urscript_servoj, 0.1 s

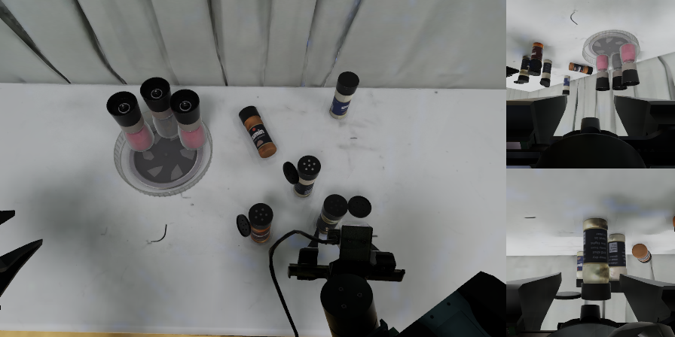R joints 34 116 17 68 31 18, 335 -133 85, 89 -2 -45, 3 100 1, 69. L joints 40 78 49 -46 53 70, 283 306 243, 63 -52 -58, 62 78 -2, 59. Camera 149 1 719, 44 2 -90, 3 -100 -1
servoj([0.5919, 2.0322, 0.2942, 1.1856, 0.5428, 0.3149]) # right
rq_move(46) # right
servoj([0.6993, 1.3570, 0.8513, -0.8036, 0.9321, 1.2301]) # left
rq_move(76) # left

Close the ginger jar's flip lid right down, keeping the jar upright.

servoj([0.5969, 2.0669, 0.3051, 1.2447, 0.5370, 0.2802]) # right
rq_move(45) # right
servoj([0.7011, 1.3460, 0.8584, -0.8127, 0.9364, 1.2285]) # left
rq_move(73) # left
